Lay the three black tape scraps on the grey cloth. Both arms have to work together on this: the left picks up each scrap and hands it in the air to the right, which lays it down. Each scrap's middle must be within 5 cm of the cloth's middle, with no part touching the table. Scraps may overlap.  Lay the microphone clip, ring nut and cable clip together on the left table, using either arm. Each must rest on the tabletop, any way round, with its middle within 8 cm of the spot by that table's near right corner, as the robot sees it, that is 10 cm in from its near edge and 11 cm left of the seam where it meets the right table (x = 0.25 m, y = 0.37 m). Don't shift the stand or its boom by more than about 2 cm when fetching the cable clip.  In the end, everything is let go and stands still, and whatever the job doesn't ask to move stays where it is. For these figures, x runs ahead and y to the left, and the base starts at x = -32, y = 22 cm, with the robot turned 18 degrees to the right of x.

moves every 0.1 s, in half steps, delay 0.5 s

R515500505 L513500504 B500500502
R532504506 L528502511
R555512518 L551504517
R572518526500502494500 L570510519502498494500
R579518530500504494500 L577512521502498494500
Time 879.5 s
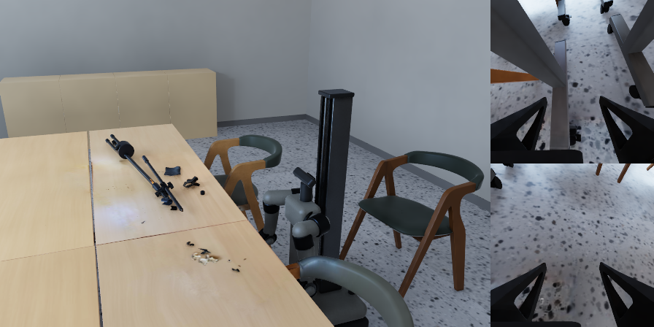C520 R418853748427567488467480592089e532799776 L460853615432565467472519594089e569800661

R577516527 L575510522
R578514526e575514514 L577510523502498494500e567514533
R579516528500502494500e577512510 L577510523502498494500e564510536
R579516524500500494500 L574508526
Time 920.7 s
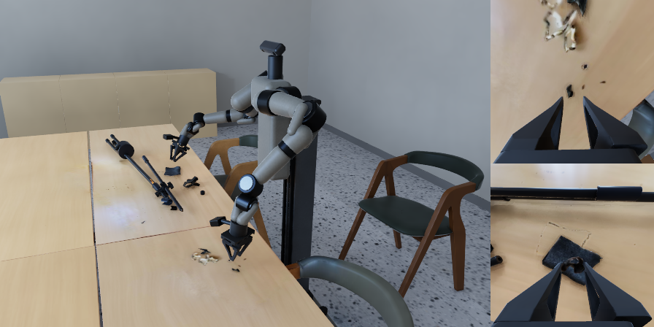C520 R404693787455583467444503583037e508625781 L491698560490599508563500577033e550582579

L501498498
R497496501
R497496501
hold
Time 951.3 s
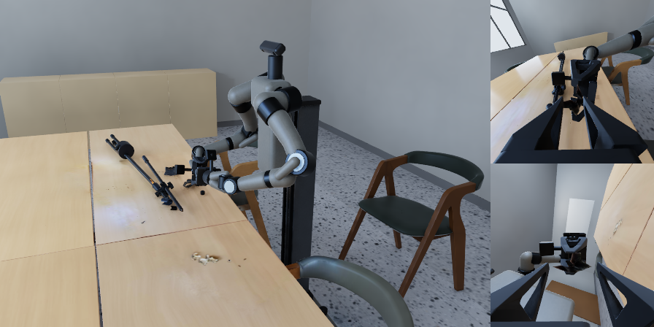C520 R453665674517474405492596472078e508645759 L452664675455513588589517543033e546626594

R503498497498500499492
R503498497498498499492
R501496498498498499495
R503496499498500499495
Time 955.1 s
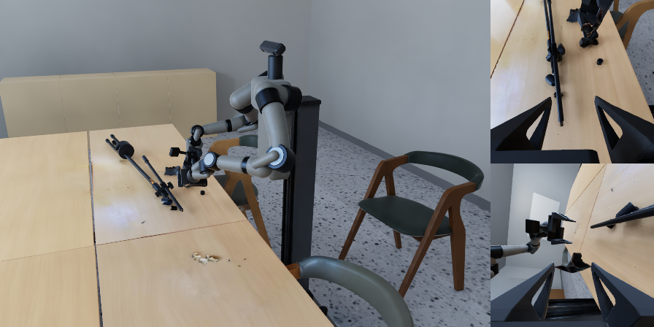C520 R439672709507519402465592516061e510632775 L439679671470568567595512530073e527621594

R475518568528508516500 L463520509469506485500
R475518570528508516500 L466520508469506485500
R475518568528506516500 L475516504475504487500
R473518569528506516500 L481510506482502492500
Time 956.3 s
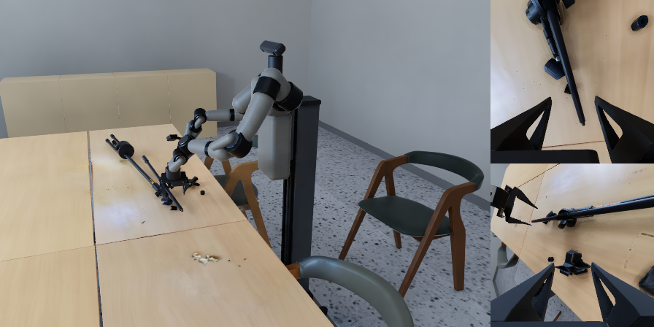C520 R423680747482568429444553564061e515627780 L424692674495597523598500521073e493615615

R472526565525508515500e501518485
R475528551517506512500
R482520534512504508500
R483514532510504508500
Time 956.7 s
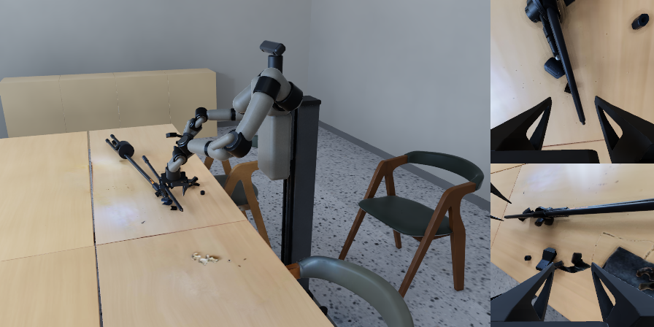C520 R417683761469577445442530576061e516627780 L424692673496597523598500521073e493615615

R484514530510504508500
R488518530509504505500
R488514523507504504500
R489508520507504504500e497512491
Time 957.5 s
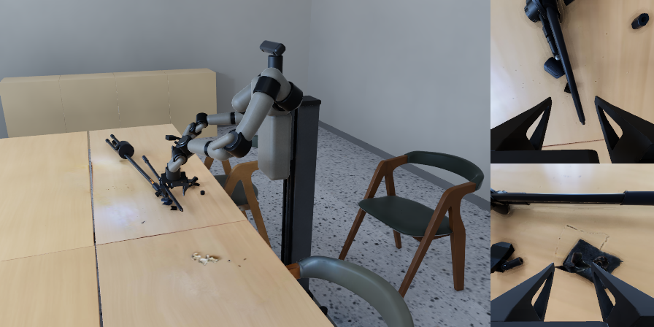C520 R410691777456582463443507582061e515629778 L424693673496597523598499521073e492615615

R494506513505502504500
R496506511
R498502506
R498500506
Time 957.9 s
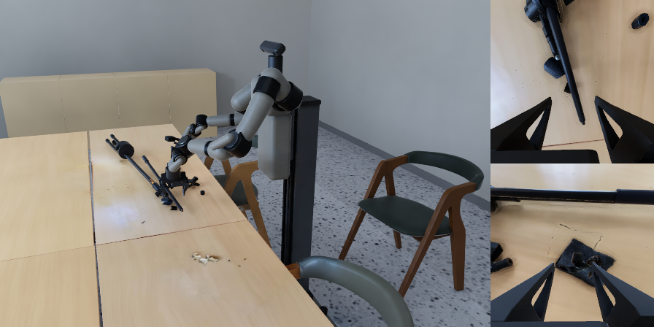C520 R408693780454582467444502583061e514630777 L424693673496597523598499521073e492615615

R498500506
R498500506
R498500506
R498500506
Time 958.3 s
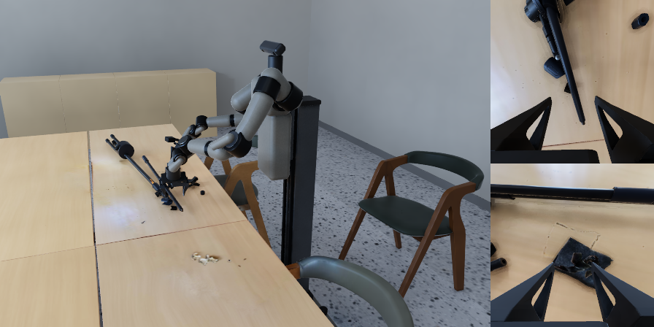C520 R407694781452582469444499583061e514631777 L424693673496597523598499521073e492615615

hold
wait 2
R496508501 L504518501500498500500
R491518501 L505538504
R491520501 L506548506501496503500
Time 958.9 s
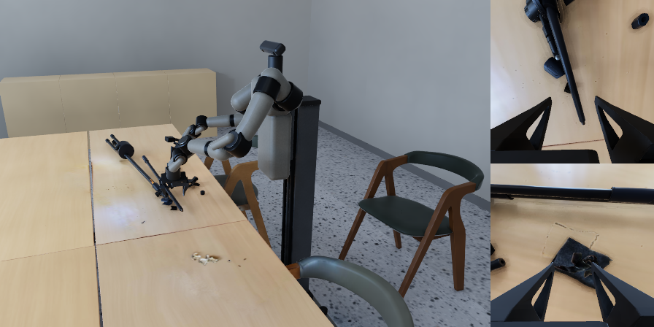C520 R407694782452582470445499583061e513631777 L424693673496597523598499521073e493615615

R489512503 L505542510
R491506501 L501526509
R494506500 L496518507
R497510501 L494518506
R500512500 L496518507
R500506500 L496510505
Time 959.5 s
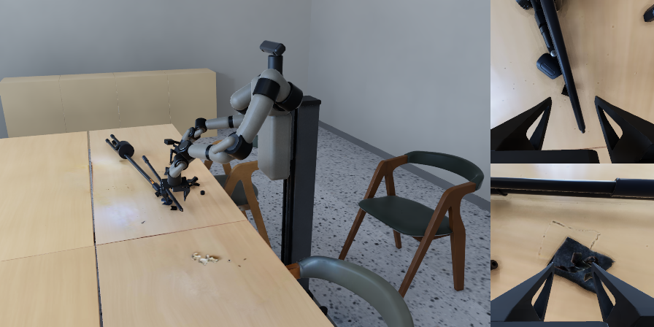C520 R406697782452582470445499584061e512631776 L425698672496598521597499523073e493617616

R500504500 L494508504
R500508500 L492510504
R500510500 L494510504
R500508500 L494506504
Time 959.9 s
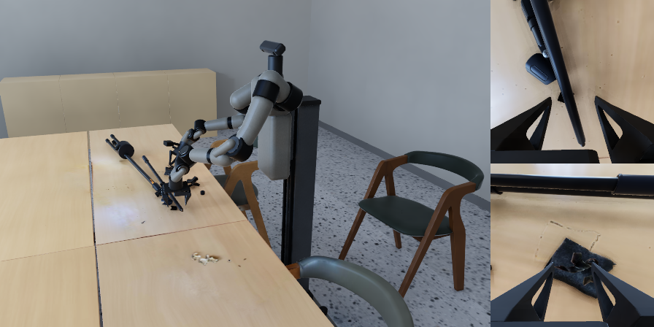C520 R405700782452582470445499584061e510631776 L426704674496598522597499523073e494620619

R497502501 L491502503
R497502501 L491502503
R500500500500500500514 L493500502
R502500501500500500514 L493498502
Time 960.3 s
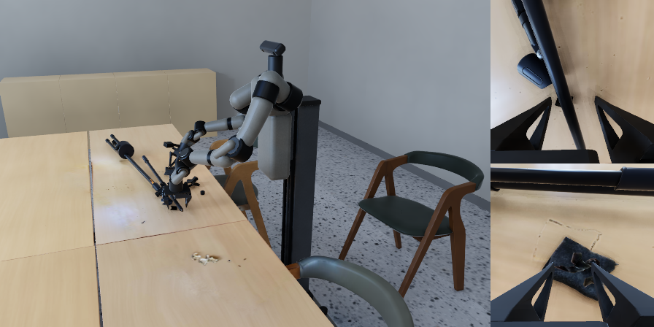C520 R405701782452582470445499584061e510632775 L426707674496598521597499522073e494621620

R502500501500500500509 L493498502
L493498502
L493498502
L493498502
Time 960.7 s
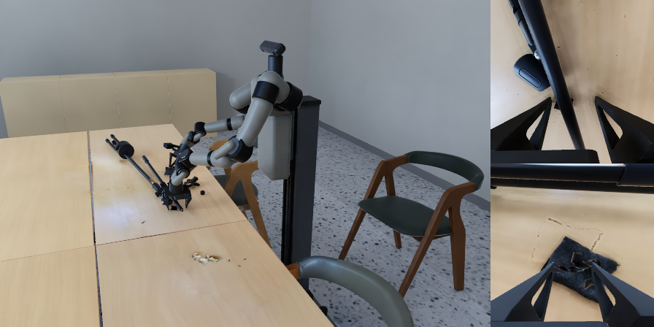C520 R404702782452582470445499584061e509632775 L426708674496598521597499522073e494622621

L493496502
L496498501
L496498501
L496498501
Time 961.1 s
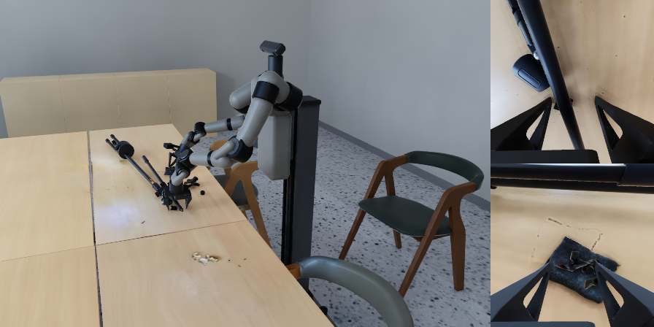C520 R404703782452582470445499584075e509632775 L426708674496598522597499522073e494622621

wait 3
R500486500 L498498499500500500495
R500474500 L500500500500500500495
R502454501 L501500498500500500492
R507444498 L501500498500500500492
R509446499 L501500496500500500492
R509458497 L501500496500500500492
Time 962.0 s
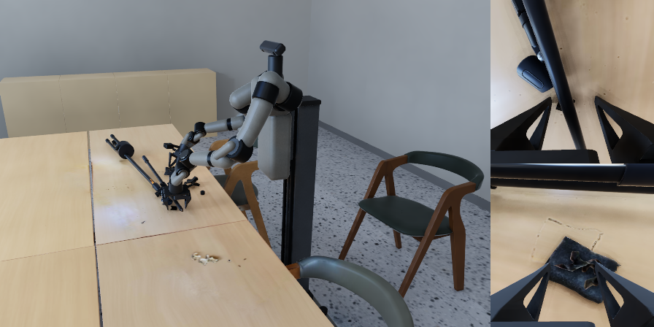C520 R404702782452582470445499583075e509632775 L425708675495597522597500523072e494622621

R512470496 L501500496500500500492
R508482496 L501498498500500500492
R504484495 L501498496500500500492
R506482496 L504498495500500500492
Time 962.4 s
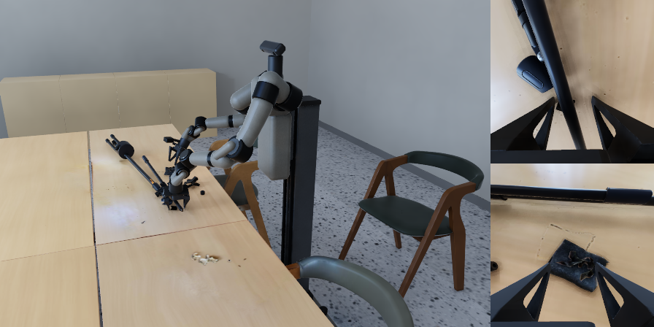C520 R404693783450582471446497584075e512631776 L425708675495597522597500523061e494622621

R504478495 L504500495500498500492
R504486495 L502500494500498500492
R503496492 L501500496500500500492
R502498494 L504500495500500500492
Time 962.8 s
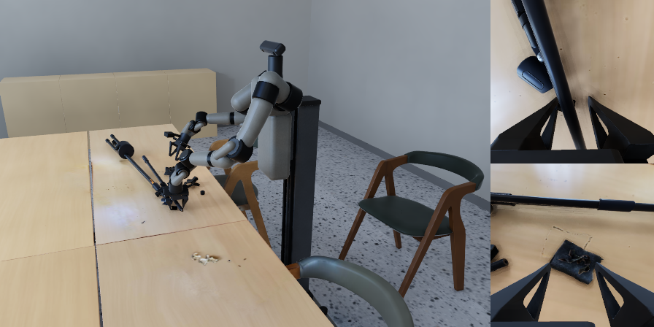C520 R406688784451582471446497584075e514630777 L425708675495597522597500522048e494622621

R502498494 L502496494501486498492
R502498494 L500492494501472498492
R502498494e498506493 L504490493500474500492
R502498494e498508493 L511492497503482499492
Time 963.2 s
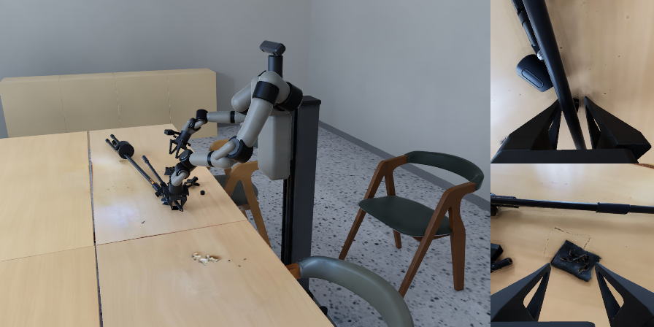C520 R406685784451582471446497584075e515629778 L425708674495597522597500523037e494622621

R499496497 L511496493501486498495
R499496497 L508500488499492497495
L507500498501498498506
L504498501
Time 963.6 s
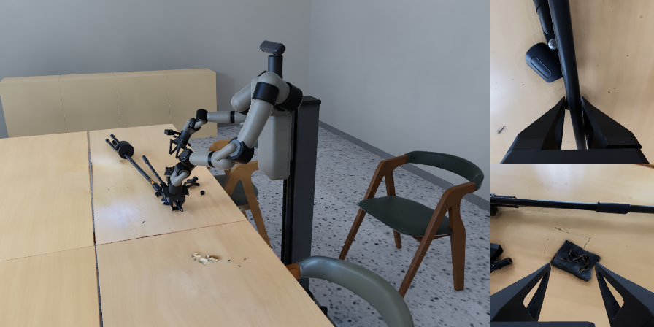C520 R406685784451582470445498584075e515629778 L425708672492598520594501534026e495624621

L504498501
L504498499
L504498499
L504498499
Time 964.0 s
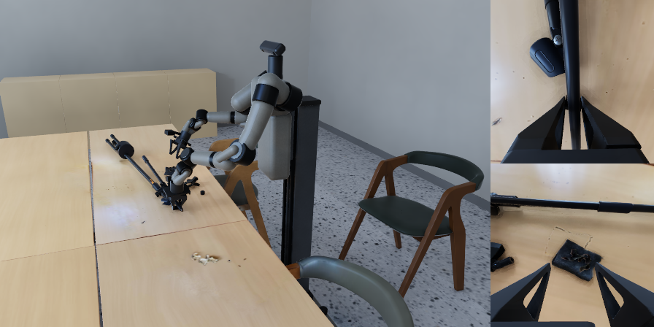C520 R407685784452582470445498584075e515630777 L425707672490598520591501541026e496625621

L504498499
L504498501
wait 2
R506500487501502498495 L508498490
R515498475502502494495 L511498480
R522498459504502493492 L516502463
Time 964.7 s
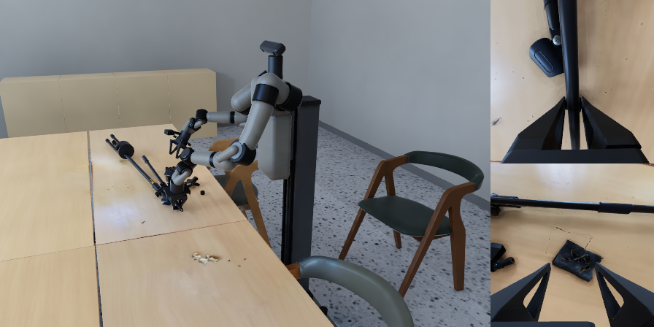C520 R406685783452582470445499583075e515630777 L426707672490597520591501541026e496625620

R528498453507502492495 L521500454500498500500
R533500444508502490500 L523500449
R535500446508504490500 L521500448500496500500
R533500444508502490500 L523502449
R534500442506502489500 L525502451
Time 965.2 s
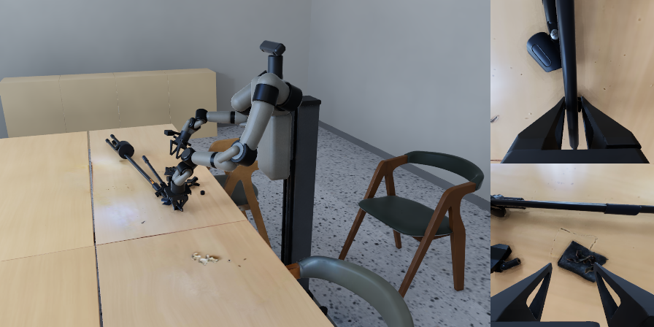C520 R407684780453583469445500583070e515630777 L427707671491597521591500541026e497625619

R535500440506502489500e504512489 L526498452498498499500
R532498441505502491500e499512489 L525492451
R528496442507502492500 L522476453499496502500
R527494444507502492500 L523466451499494502500
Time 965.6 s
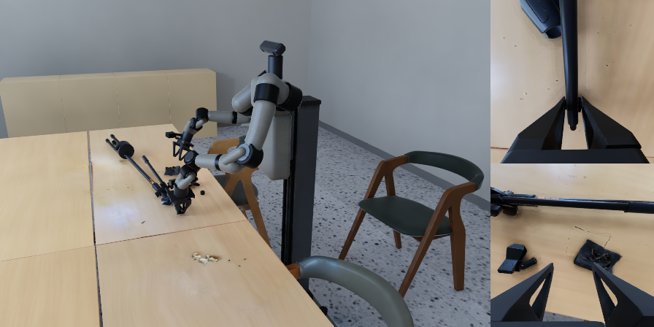C520 R413683769458587475447499584065e518631776 L431707661491597521590500543026e502624611

R529496438505502491500 L529466451500492500500
R528496442505502491500 L537470447498492499500
R525504443505502491500 L545482446498492499500
R521510450507502492500 L551492447498492499500
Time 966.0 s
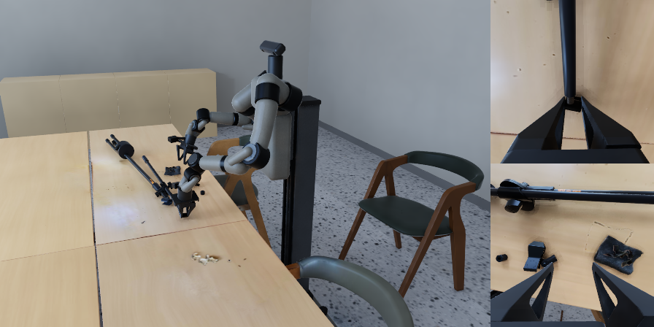C520 R422684756466592480448499585065e518633774 L437706652491597520590499544026e509622603

R516516465506502494500 L559500448499490497500
R511516478506502496500 L561500451499490497500
R506512494 L556498451498490499500
R503504499 L556500451498490499500
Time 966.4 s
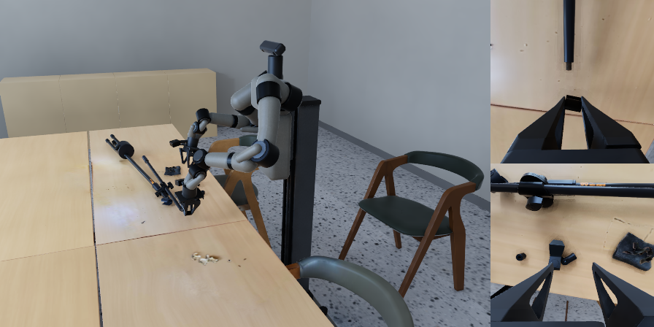C520 R428684743473595484449500586065e515636772 L443699643488597521588500548026e516617596

R499500504 L557500454500492500500
L560500452501492498500
Re495486515 L555510455499492497500
Re494482517 L549518459498494499500
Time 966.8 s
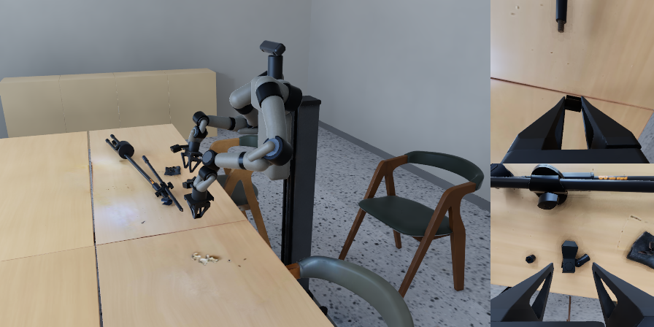C520 R431687736476596488450499587065e512637770 L452698634488597519585500553026e525613590

R497500509 L539532473
R498500506 L530542478
L518538485
L511532487
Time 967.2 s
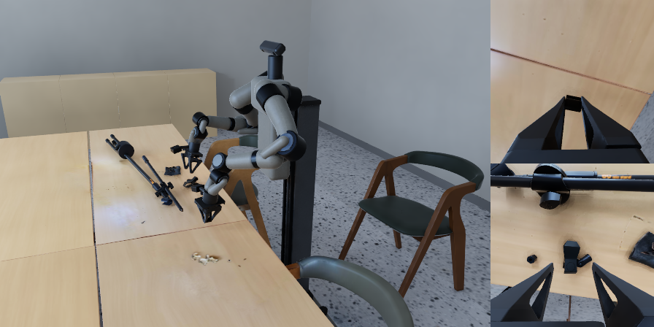C520 R432687735477597488450499586065e512637770 L463698625486597519581500559026e536607585

L501518492
Re498488512 L497510495
Re496488511 L495502503499500502516
R500500506 L496502501499498502516
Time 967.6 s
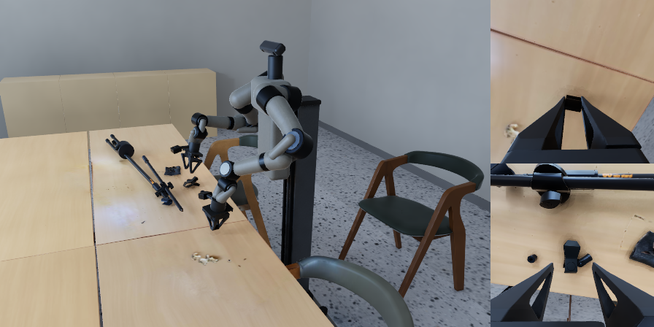C520 R432687735478597488450499586065e511636772 L471704619486597519580499561026e541605584

R501502504 L496502499500500500511
hold
hold
hold
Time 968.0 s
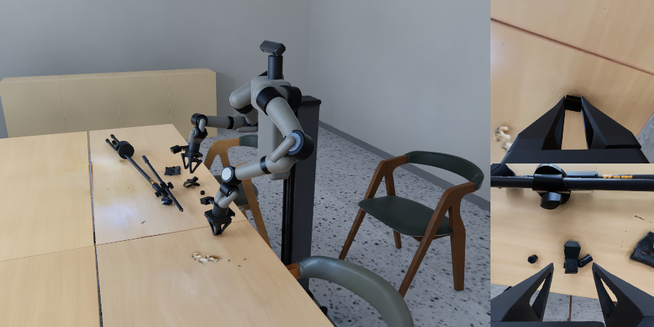C520 R432687735478597488450499587065e510635773 L472707618487597518579499561028e542607584

hold
L500486500
L500472500
L501452498
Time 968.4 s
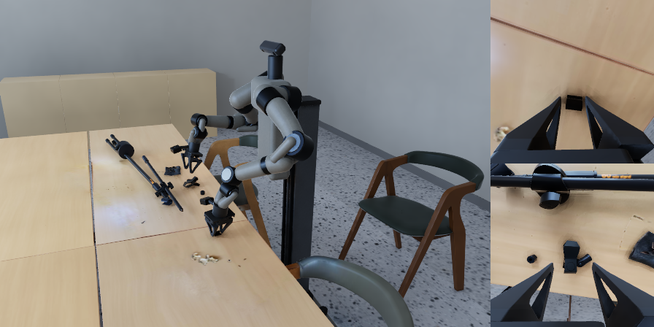C520 R432687735477597488450499587065e510634773 L472708618486597518579500561040e542607584

L505446497
L504462495
L506468496
L505468497
L501466496
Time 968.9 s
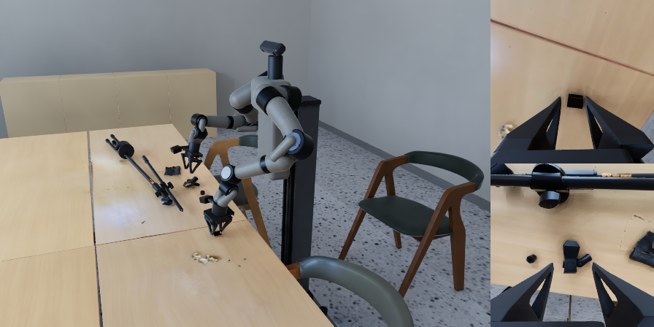C520 R432687735477597488450499587065e510634773 L471706618486597518579500561040e542606584

L502474494
Re497490508 L503478497
Re497490508 L501480496e493470496
L501480496e491468497
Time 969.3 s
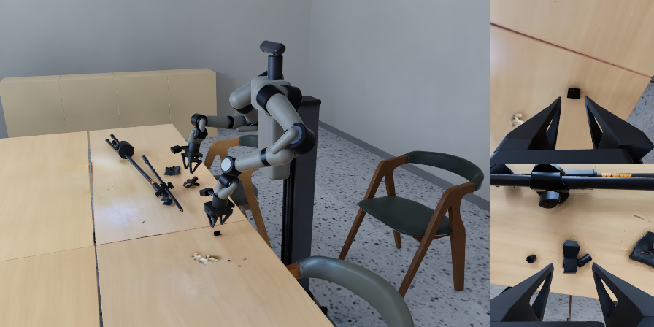C520 R432687735477597488450499587065e510634773 L472698618486597518580500561040e543600582

L498480493
L496482492
L499486496
L501492498
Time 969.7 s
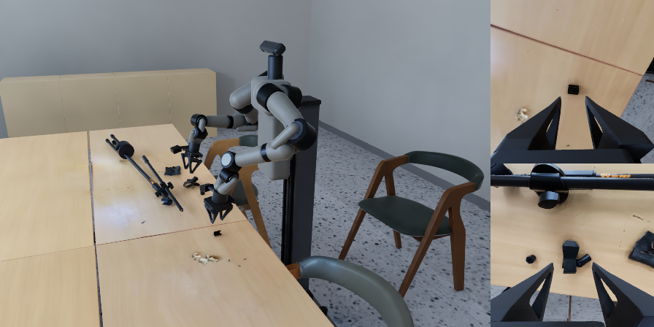C520 R432687736477597489450498587065e510634774 L472693618487597519580499560040e543596581

L502494501
L502496501
L502496501
L502496501
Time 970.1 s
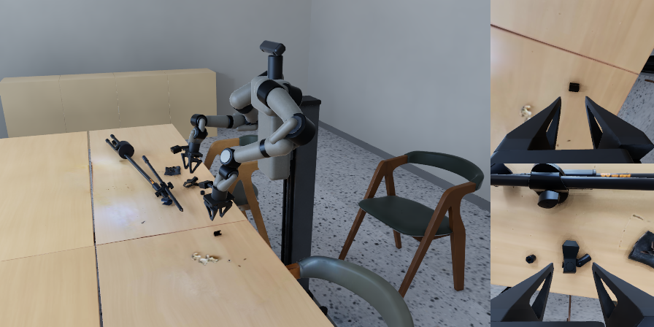C520 R432687736477597488450499587065e510633774 L472690617487597518580500561040e542592581

L502496501
L502496501
L502496501
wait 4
R497514497 L500496487501498503500
R494530494500498500500 L500494475504498506500
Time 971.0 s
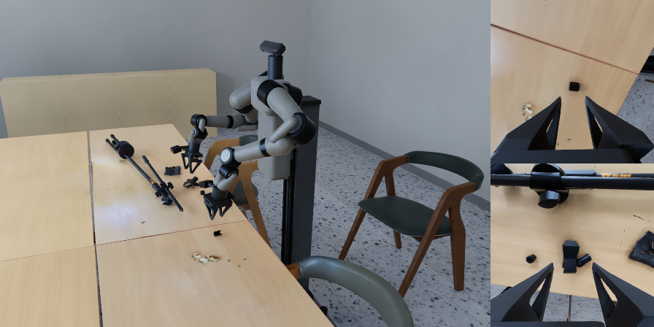C520 R432687736477597488450499587065e510633774 L472690617486597518579500561040e542592581

R491540495500496500500 L504490451506496506500
R487542496501494503500 L501488433508494509500
R487538496 L507492420506492506500
R489534494 L511492423508492507500
R489528496 L509490427510494508500
R489526496 L512490426509494505500
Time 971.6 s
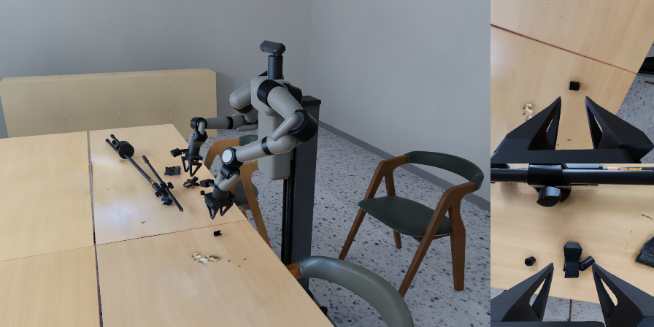C520 R432692735478597487450500586065e509633775 L472688615483596521579500561040e544588580

R490518499 L510490425509494505500
R492512497 L509490429510494508500
R492506497 L509490427510494508500
R495504496 L511490428510496508500
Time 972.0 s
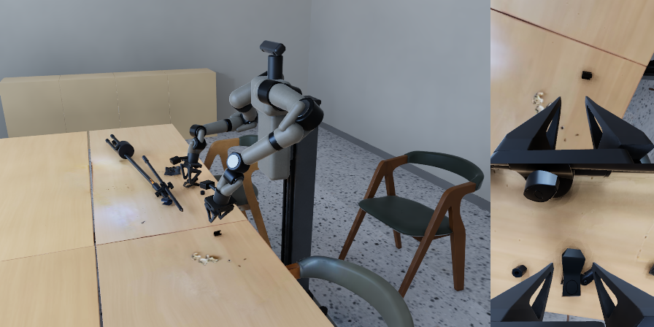C520 R430701733478597487448499585065e506631775 L472685602475593527576502564040e548579580

R494502498e503510491 L507488429510496508500
R495502496e504512489 L508490431510494508500
R497500495 L507490433510494508500
L510490432510496508500
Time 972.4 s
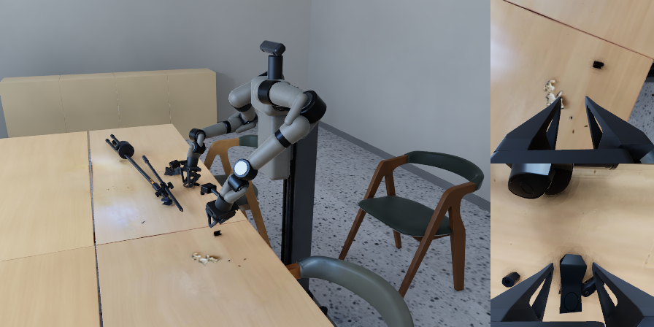C520 R429705733478597488448499585065e505631775 L472683588467589532573502568040e549574580

L507490435510496508500
L503490440512496508500
L503496459511498506500
L504498468507498504500
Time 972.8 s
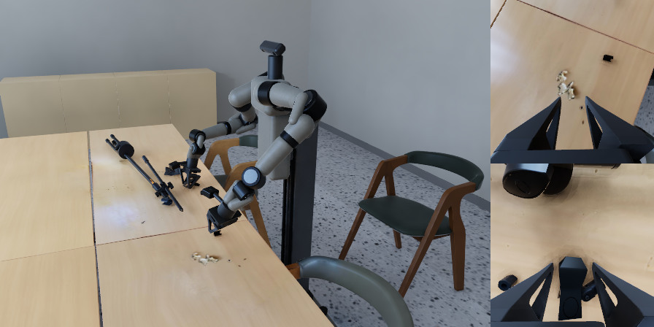C520 R429706733477597488447499585065e505632774 L473680575460584537571502571040e550574580

R500498500500498500495 L502500488506500502500
R500500500500498500495
R500498500500500500490e504504495
R497498501500500500490e504504495
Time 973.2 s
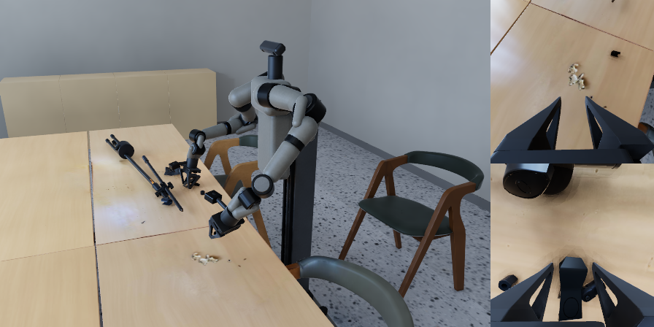C520 R429706733477597487447499585065e505633774 L474677561454579541568502573040e549577580

R501498498500500500490
R501498498500500500490
R501498498500500500490
R500498500500500500490
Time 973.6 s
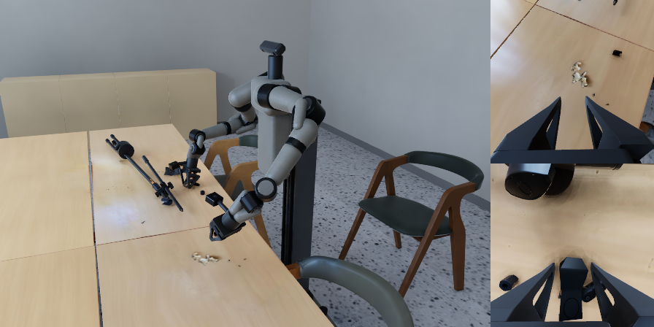C520 R429706733478597487447499585058e505633774 L475677558452577542567501574040e549579579

R498498499500500500495
R498498499500500500495
R500482500499500502495
R504470501500500500505
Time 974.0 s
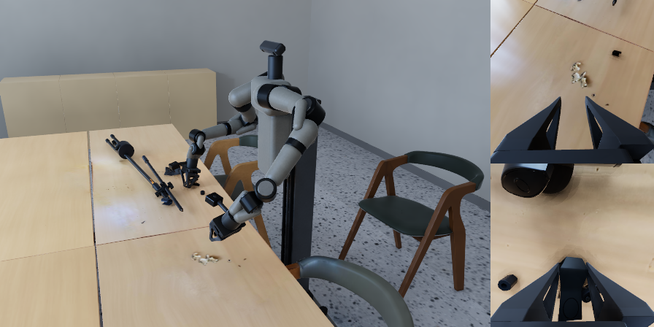C520 R429706733478597487447499585043e505633773 L475677558453577543567501574040e549579579

R506460500
R509464499
R508470501
R507476498
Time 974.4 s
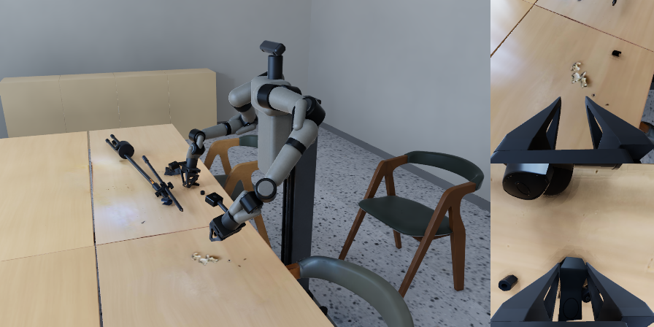C520 R429706733478597488447499585042e505633773 L475677558453577543568501574040e549579579

R504482499
R503484499
R504486499
R505484497
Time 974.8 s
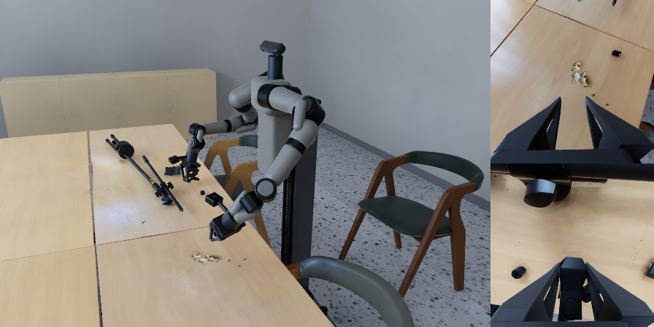C520 R429699734478597487447499585042e507633774 L475677558453577543568501574040e549579579

R504484499e501490509
R503484499e499490508
R501490503
R500494500
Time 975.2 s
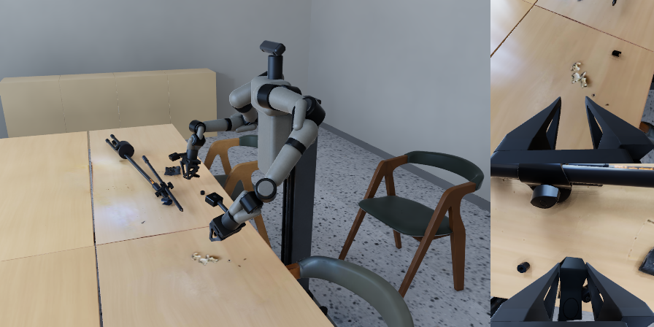C520 R429695734478597487447499585042e507633774 L475677558453577543568501574040e549579579

R503496499
hold
hold
hold
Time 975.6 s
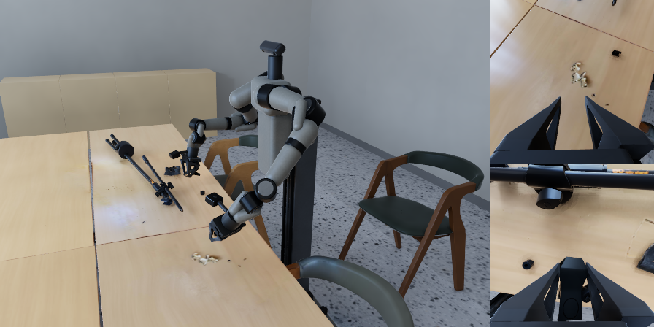C520 R430693734478597487447500585042e507632775 L475677558453577543568501574040e549579579

hold
hold
hold
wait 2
R505496491500490500500
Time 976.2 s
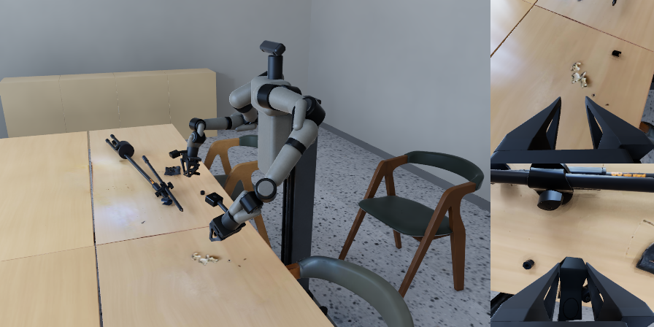C520 R430692733478597487447500585042e507632775 L475677558453577543568501574040e549579579

R508494482500482500500
R516492465497472501500
R520492458497466501500
R523492457500460500500
R522492459502460501500e446426530
R521490456502462501500e442428521
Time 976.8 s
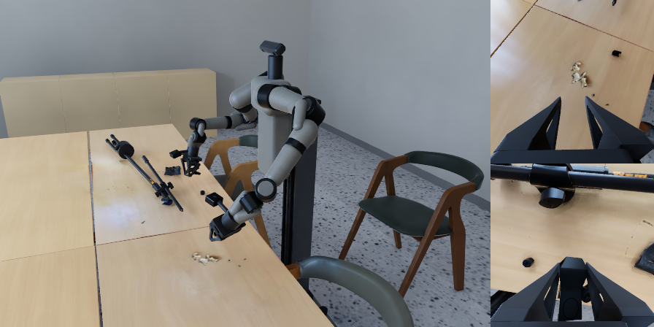C520 R431692734478597487445499584042e507631776 L475677558453577543568501574040e549579579

R517486455502462501500
R517488449501466503500
R517490442499470504500
R519492435497472503500
